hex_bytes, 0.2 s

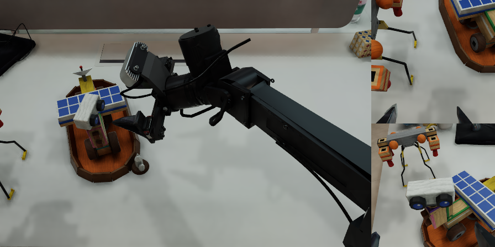R -117 462 405, -90 41 16, 17 -2 99, 87. L -361 496 263, 0 71 71, 100 -6 5, 54. Camera 698, -1 79 61, 100 2 0

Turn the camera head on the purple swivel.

done
